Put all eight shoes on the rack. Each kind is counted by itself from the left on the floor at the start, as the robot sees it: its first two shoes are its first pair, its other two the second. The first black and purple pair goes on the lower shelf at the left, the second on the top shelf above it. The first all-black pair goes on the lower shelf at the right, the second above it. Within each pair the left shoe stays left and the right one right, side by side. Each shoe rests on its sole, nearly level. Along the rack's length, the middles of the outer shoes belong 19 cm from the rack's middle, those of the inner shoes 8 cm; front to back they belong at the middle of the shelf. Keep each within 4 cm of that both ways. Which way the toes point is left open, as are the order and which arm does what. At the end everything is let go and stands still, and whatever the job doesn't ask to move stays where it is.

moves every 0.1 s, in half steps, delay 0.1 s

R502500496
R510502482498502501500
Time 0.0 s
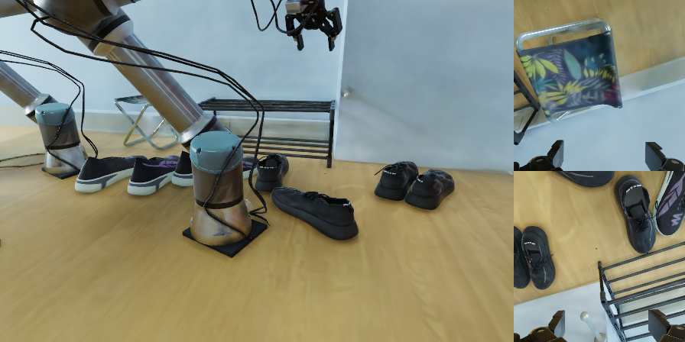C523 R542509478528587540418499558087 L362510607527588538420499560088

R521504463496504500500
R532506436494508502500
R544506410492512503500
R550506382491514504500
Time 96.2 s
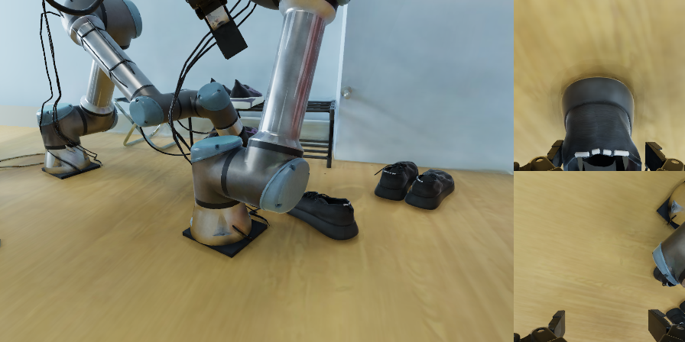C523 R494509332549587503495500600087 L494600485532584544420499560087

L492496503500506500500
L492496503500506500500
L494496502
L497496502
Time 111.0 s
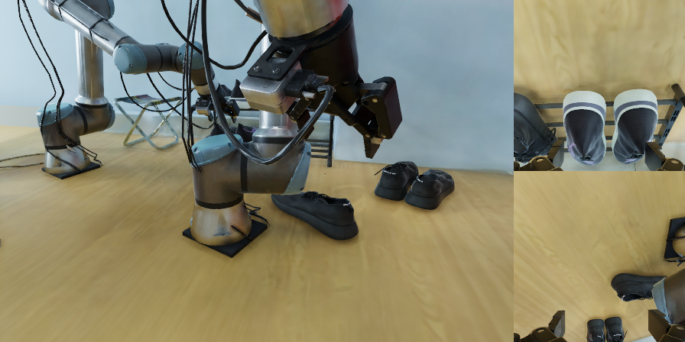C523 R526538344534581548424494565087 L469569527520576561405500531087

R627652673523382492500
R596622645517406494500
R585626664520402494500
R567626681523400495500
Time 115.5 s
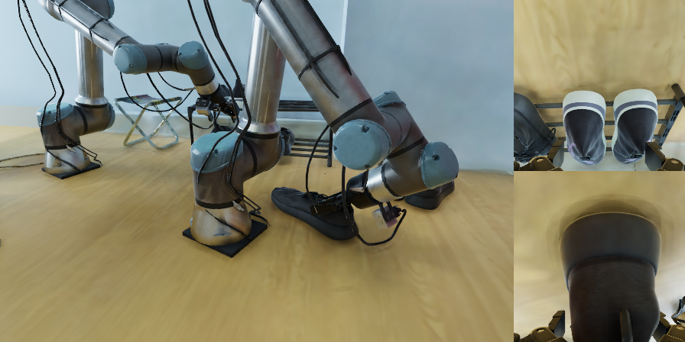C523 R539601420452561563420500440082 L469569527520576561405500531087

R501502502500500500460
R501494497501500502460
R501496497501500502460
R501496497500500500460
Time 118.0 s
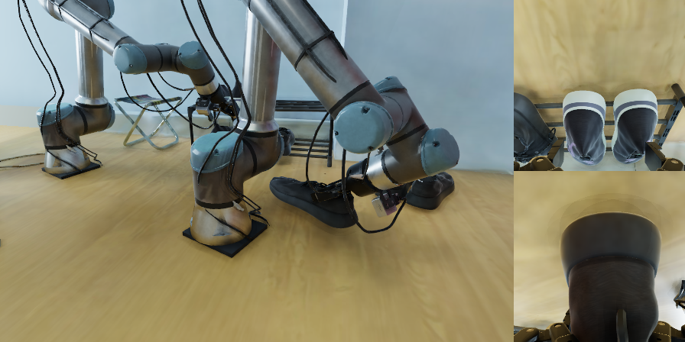C523 R539593423453559566419501441067 L469569527520576561405500531087

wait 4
R504502507
R516504525497506499490
R536506555494512502490
R557508592492520503490
R572506632491528504490
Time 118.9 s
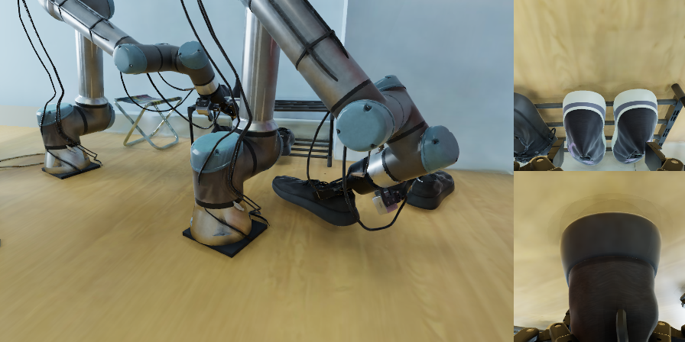C523 R541593426455560566418501443067 L469569527520576561405500531087

R583500672493534507490
R584492707497540509490
R578478738501542513490
R562464760508542516490
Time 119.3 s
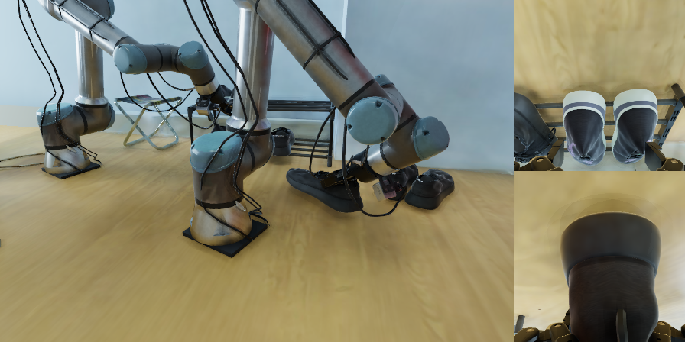C523 R551594445462561569411497454067 L469569527520576561405500531087

R540466705507532515490
R523454712514530517490
R503442715517526522490
R488430725521524525490
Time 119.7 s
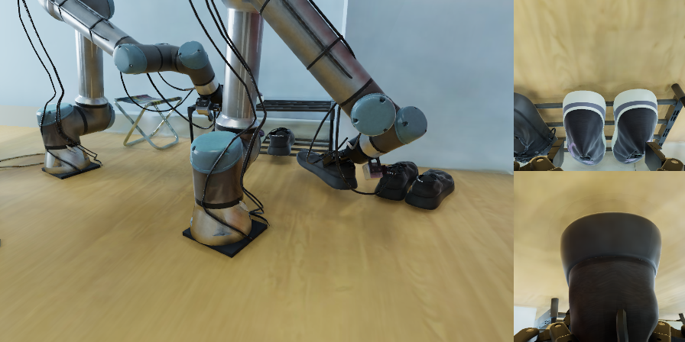C523 R558589472470557576405492468067 L469569527520576561405500531087

R471422724524522530490
R458420704524518530490
R454428668522512526490
R459444624519508521490
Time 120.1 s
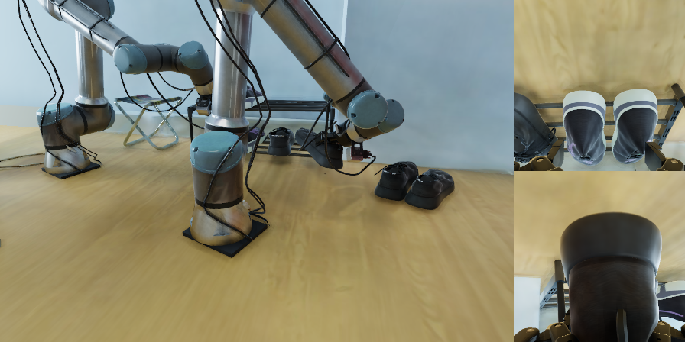C523 R556581498472547584404485477067 L469569527520576561405500531087

R470462579511504514490
R482478545508502509490
R489490524
R493496512
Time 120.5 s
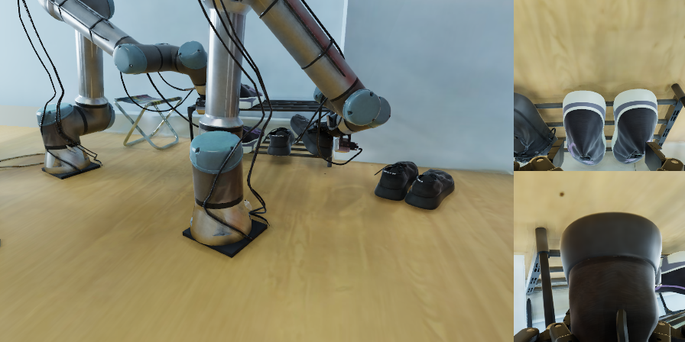C523 R552575510471540587405479478067 L469569527520576561405500531087

R496500505
hold
hold
hold
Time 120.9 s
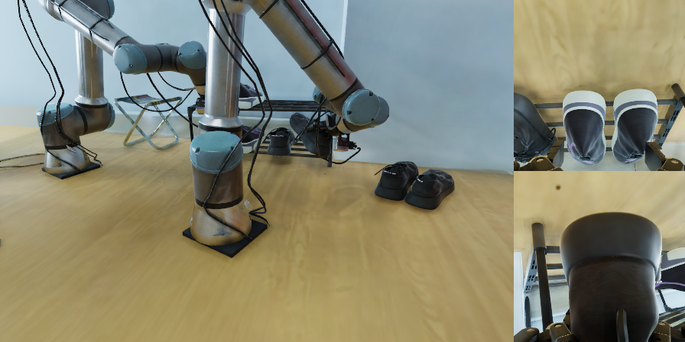C523 R552575511471539588405479478067 L469569527520576561405500531087

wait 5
R499502510497508495490
R495504522495514492490
R495504525495514492490
R493502533493518490490
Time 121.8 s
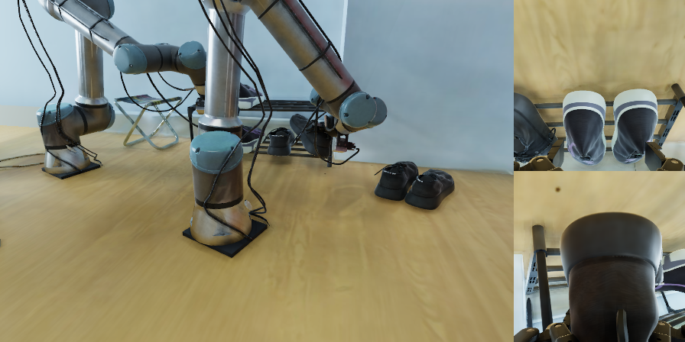C523 R551576512473540588404480480067 L469569527520576561405500531087

R492504536493520490490
R491506541491524489490
R491506541491524489490
R489508543491526489490
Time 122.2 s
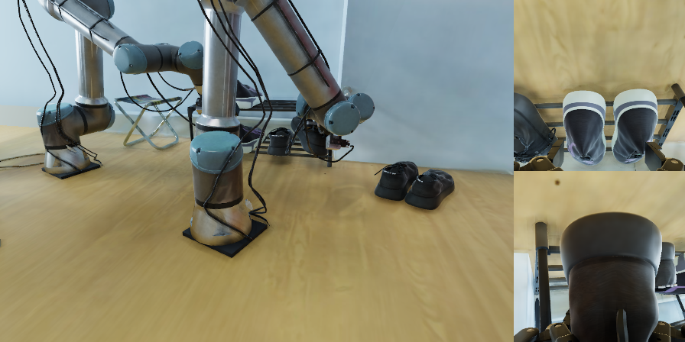C523 R551576516482544588402483489067 L469569527520576561405500531087

R491510544491526489490
R492510546490526488490
R492512546490526488490
R494508535492520491490
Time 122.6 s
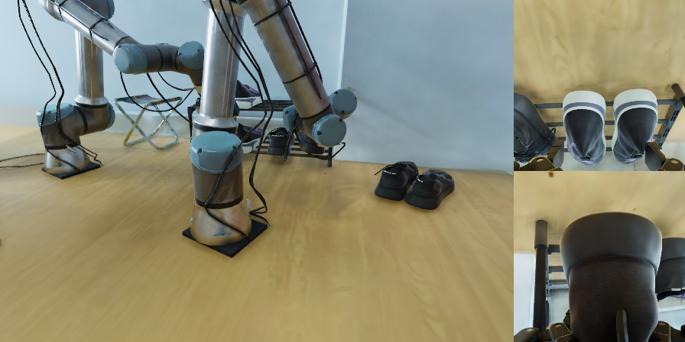C523 R550578521494548587401488500067 L469569527520576561405500531087

R495510537493520493490
R497512535491520494490
R497514540490520492490
R497516543490522492490
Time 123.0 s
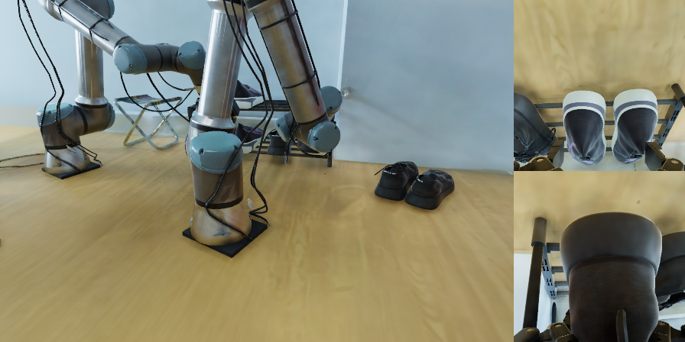C523 R549579526503552586401491509067 L469569527520576561405500531087

R499516539490520492490
R503516541490520492490
R503518541491518494490
R506520542491518494490
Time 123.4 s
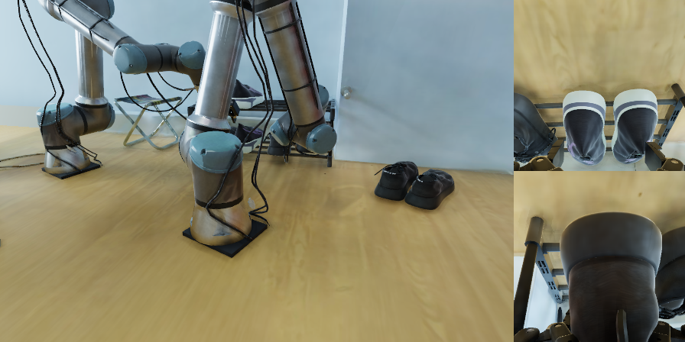C523 R549582531513556582402495518067 L469569527520576561405500531087

R506522542491518494490
R507524541491516494490
R508526542492516495490
R510526541492514495490
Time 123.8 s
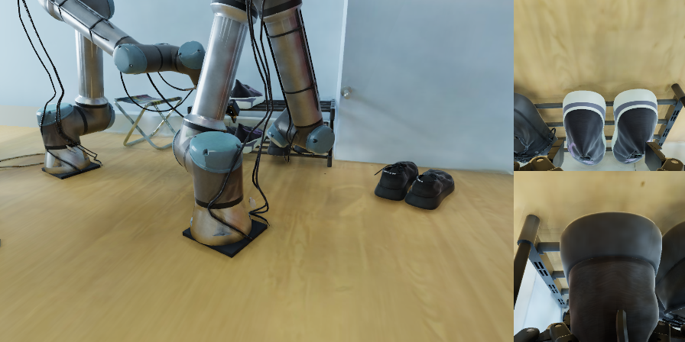C523 R550585535519558579403498525067 L469569527520576561405500531087

R508526535493510497490
R509526528496508498490
R506524520
R504520514
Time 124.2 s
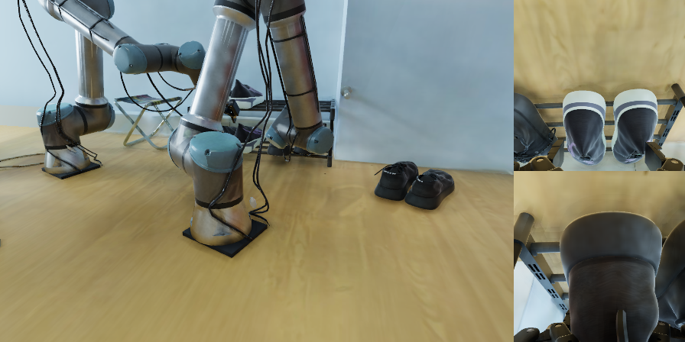C523 R550588539523560576404500529067 L469569527520576561405500531087

R504514509500502500517
R502508506500500500517
R502504503500500500517
R501500502500500500517
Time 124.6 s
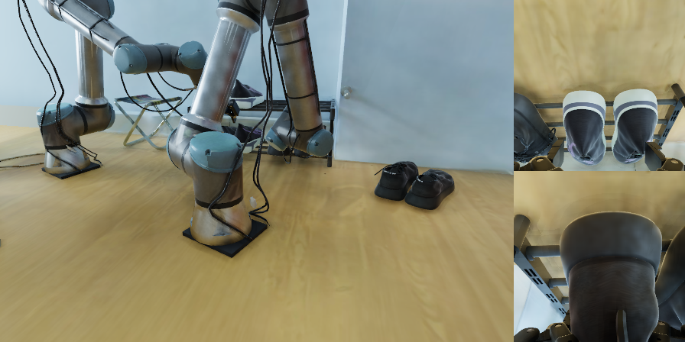C523 R551590540524560576405500530067 L469569527520576561405500531087

R501500502500500500516
hold
hold
hold
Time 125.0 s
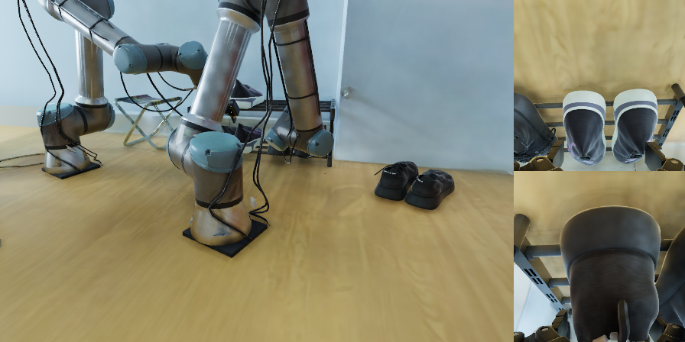C523 R551590540524560576405500530083 L469569527520576561405500531087

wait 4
R498494494
R496488491
R494480483
R493472474
R490468470
R490466466
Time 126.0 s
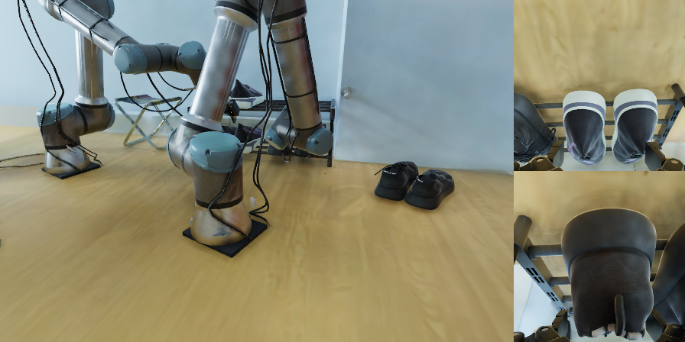C523 R550589539524561576405500530083 L469569527520576561405500531087

R490464466
R490466463
R489466462500502500500
R491468461500504500500
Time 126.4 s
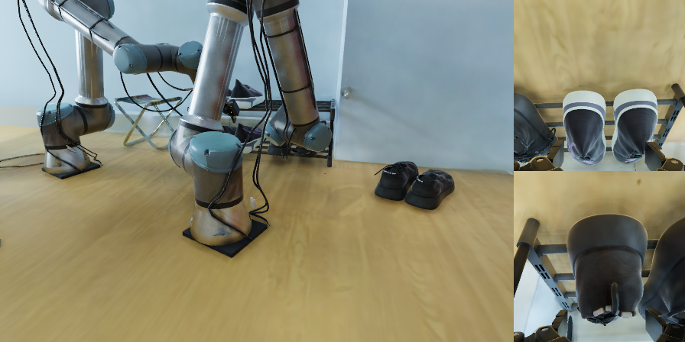C523 R549585535524561576405500530083 L469569527520576561405500531087

R490470459
R490470459498506501500
R490470459499506503505
R493470459499508503505
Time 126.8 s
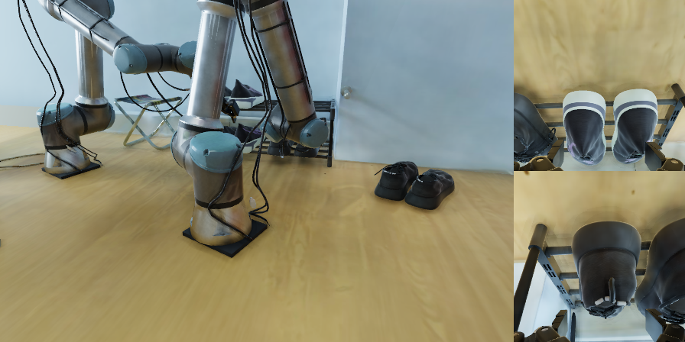C523 R548581530525561575405500532083 L469569527520576561405500531087

R493470459498508504505
R494470458498508504505
R494470458498508504500
R496470457498508504500
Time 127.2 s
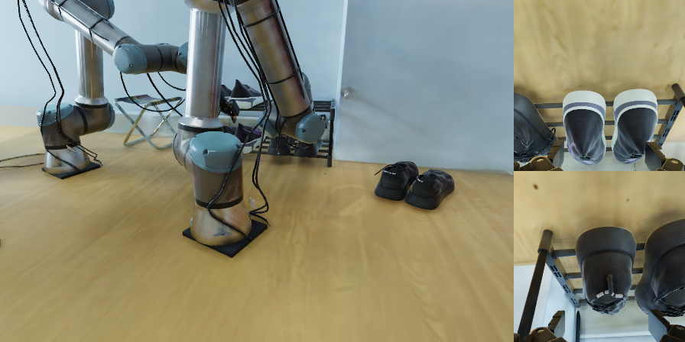C523 R547578526527562574406499535088 L469569527520576561405500531087

R497476469499506503500
R498484478
R499490487
R498494494
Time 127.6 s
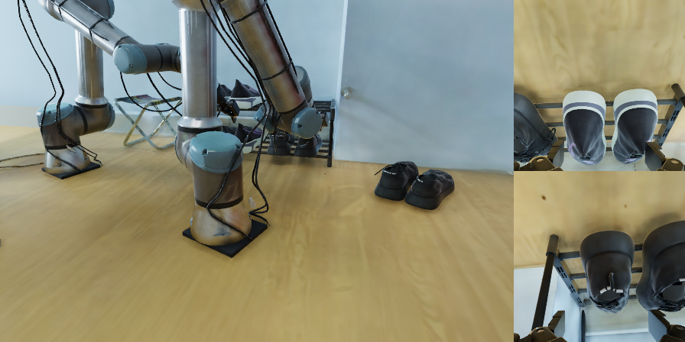C523 R547575522528563573407498537088 L469569527520576561405500531087

R500496496
hold
hold
hold
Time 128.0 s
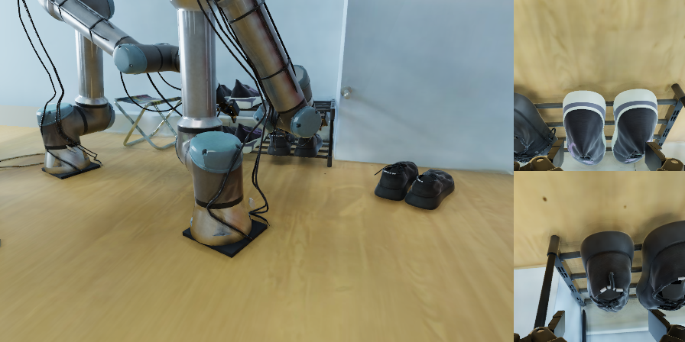C523 R547574521528563573407497538088 L469569527520576561405500531087

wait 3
R515504497497502499500
R555510481493506500500
R613518458485514503500
R680528421476520504500
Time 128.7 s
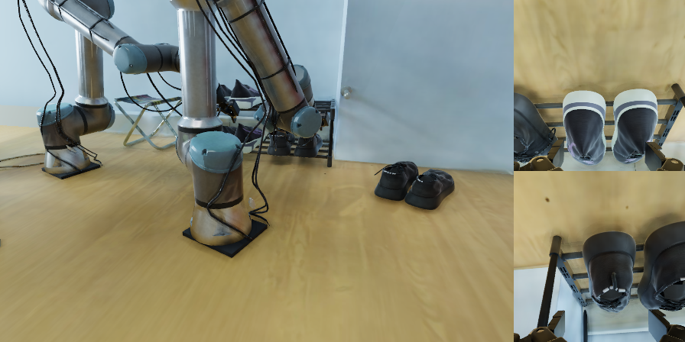C523 R549574520528563572408498538088 L469569527520576561405500531087

R737536377469528508500
R698530390474522507500
R724534352470526510500
R734536313468526513500
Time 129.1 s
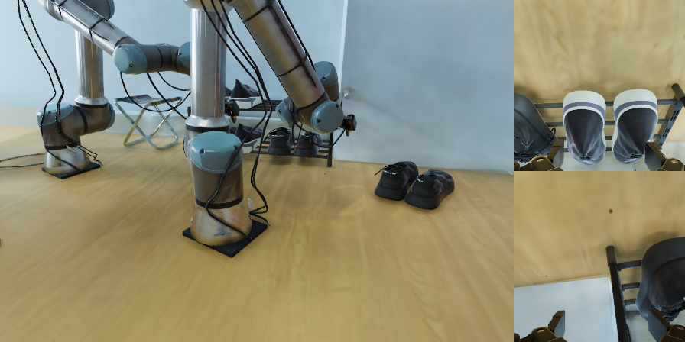C523 R572578509533571562412500547088 L469569527520576561405500531087

R687528340474522512500
R696530302472524516500
R641520349480518513500
R647520314478518517500
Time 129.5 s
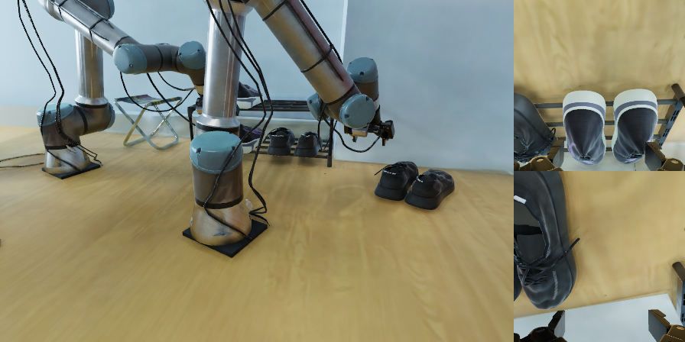C523 R597582489535579550417502555088 L469569527520576561405500531087

R644520288477518520500
R613516324482514516500
R603514314482514516500
R584510329485512517500
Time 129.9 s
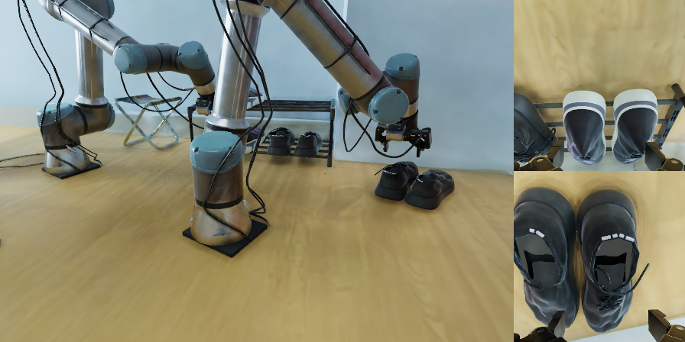C523 R613584467532586540421501561088 L469569527520576561405500531087

R564508356488510515500
R545506397490508511500
R525504436494504506500
R514502467
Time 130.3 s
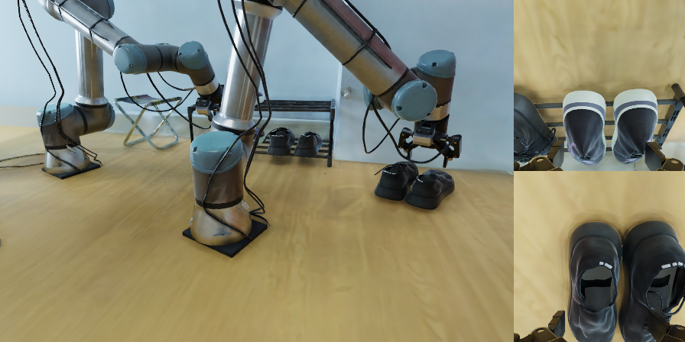C523 R621585450529589534423500564088 L469569527520576561405500531087

R508502483
R505502492
R504502495
hold
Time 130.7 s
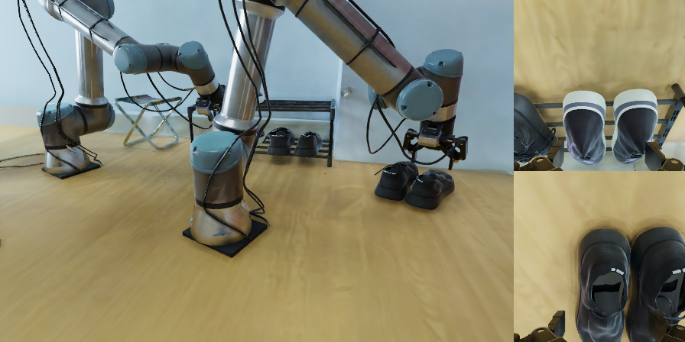C523 R622585447528590533424500565088 L469569527520576561405500531087

hold
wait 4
R502510506
R502522511
R504532514
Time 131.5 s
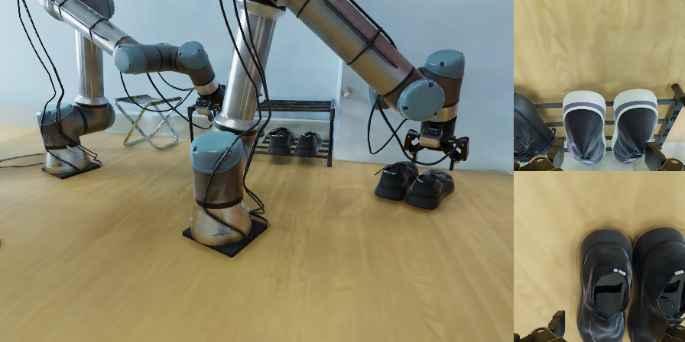C523 R623585446528590533424500565088 L469569527520576561405500531087

R505540518
R505544518
R504538517
R506538517
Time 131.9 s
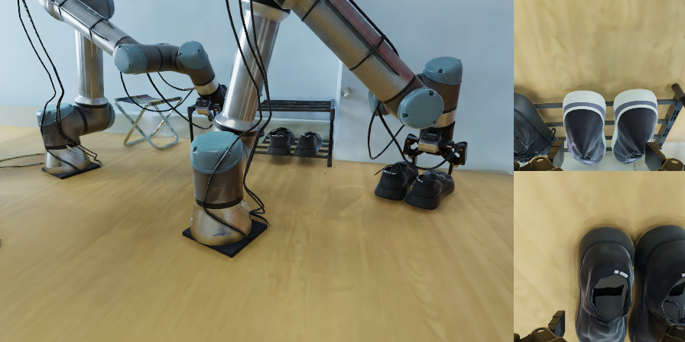C523 R624589448529590533424500565088 L469569527520576561405500531087

R509538518
R511538521
R514540522
R517540522
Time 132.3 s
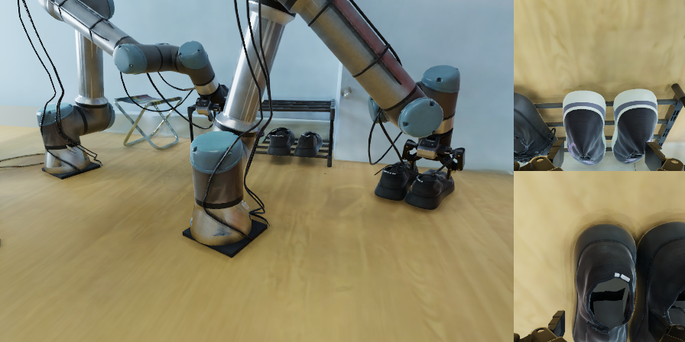C523 R625594450528590533424500565088 L469569527520576561405500531087

R518540524
R518540524
R517536522
R516532521
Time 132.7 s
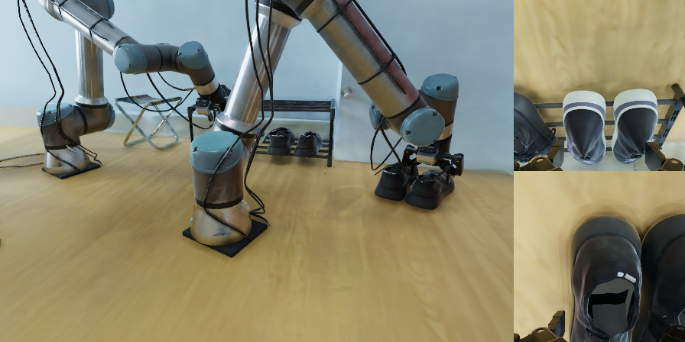C523 R627599453528590533424500565088 L469569527520576561405500531087

R514526517
R511522514
R508514509
R504508507
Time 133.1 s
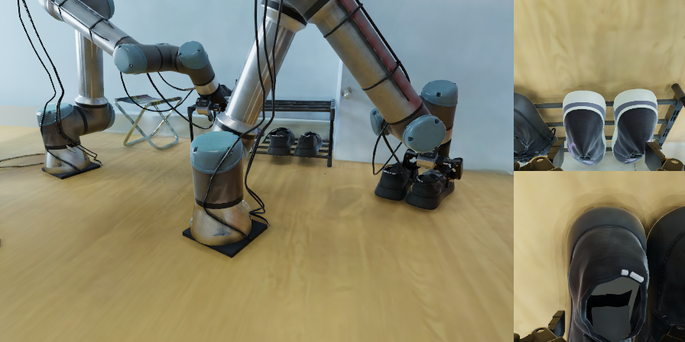C523 R628602455528590533424500565088 L469569527520576561405500531087

R503504505500500500460
R502502503500500500460
R501500502500500500460
hold
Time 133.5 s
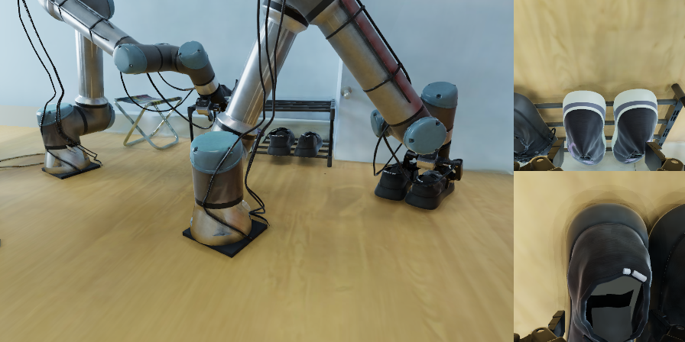C523 R629603455528590533424500565082 L469569527520576561405500531087

R500500500500500500460
R498500501501500502460
R498500501501500502460
R498500501501500502460
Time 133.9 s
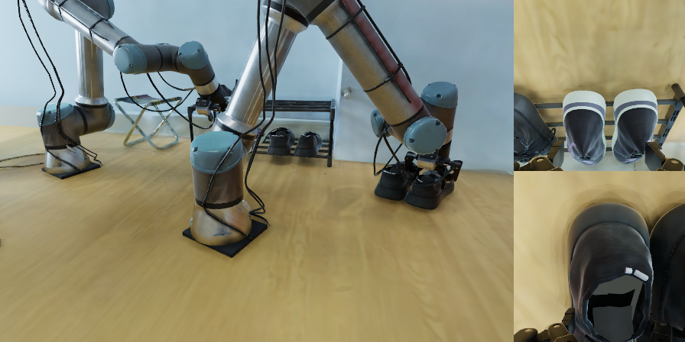C523 R629603455528590533424500565069 L469569527520576561405500531087

hold
hold
hold
hold
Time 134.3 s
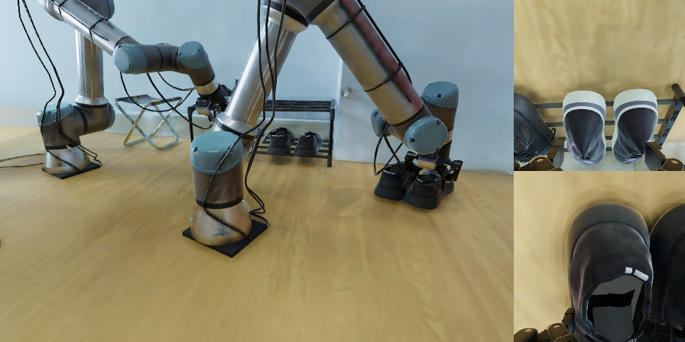C523 R629603455528590533424500565069 L469569527520576561405500531087

R498490501
R498478501
R498472501
R505464492497500499490
R513460487494500499490
R517458479493500500490
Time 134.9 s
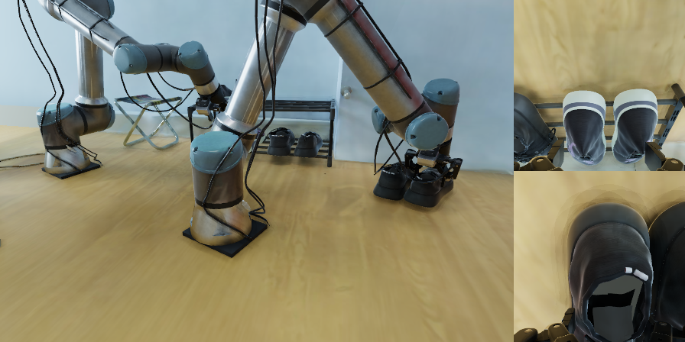C523 R629601455527590533424499565069 L469569527520576561405500531087

R521458474491498501490
R523458473489498502490
R518466476491500501490
R514476481
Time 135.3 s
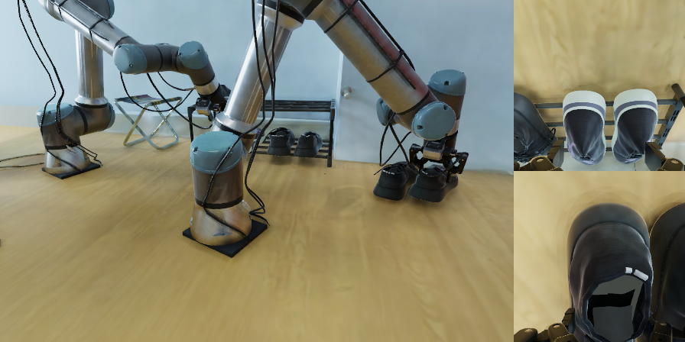C523 R631597453526592531424500564069 L469569527520576561405500531087

R508484487
R506488491
R506492494
R504492495
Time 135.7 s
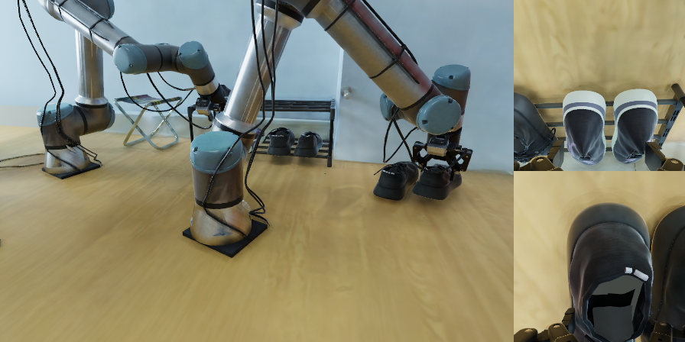C523 R632595452525592529424501565069 L469569527520576561405500531087

R505494497
R503496498
hold
hold
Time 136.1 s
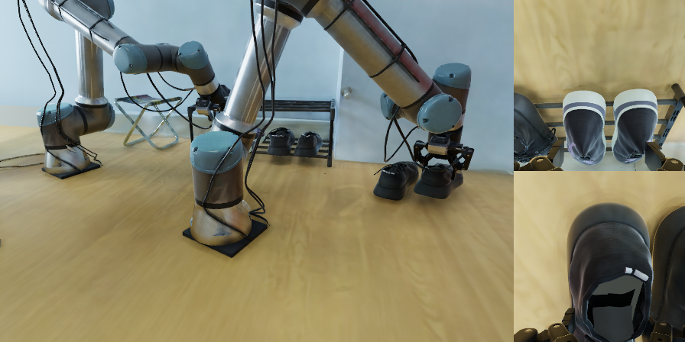C523 R632594451526592528424502565069 L469569527520576561405500531087

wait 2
R492492505
R473470520500498500490
R443438541497496502490
R400402567496494505490
R357368588492492505490
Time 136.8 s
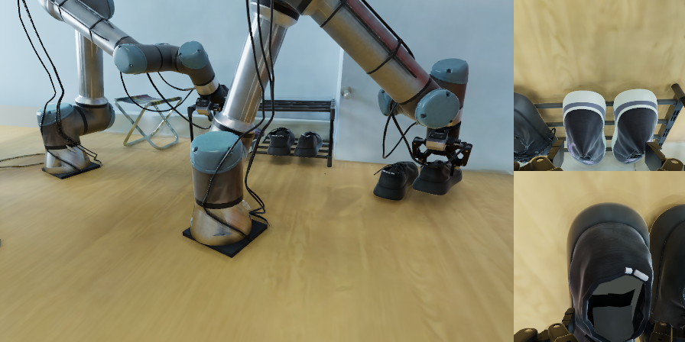C523 R630590453526592528424502564069 L469569527520576561405500531087

R312342600490490507490
R340374580492492505490
R306368580491490504490
R276366574491490504490
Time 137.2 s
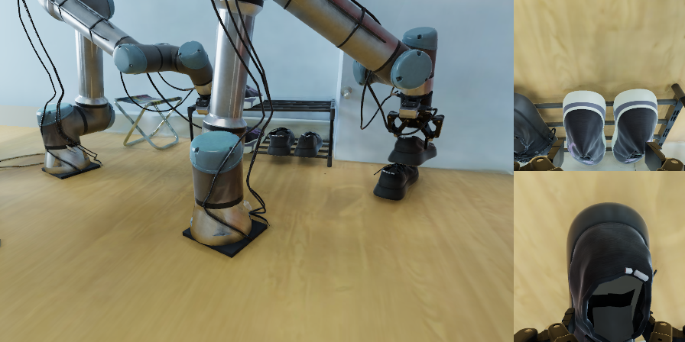C523 R612573464524594526421503562069 L469569527520576561405500531087

R313396557492490503490
R279394553489490502490
R255400542488490503490
R300424530489492502490
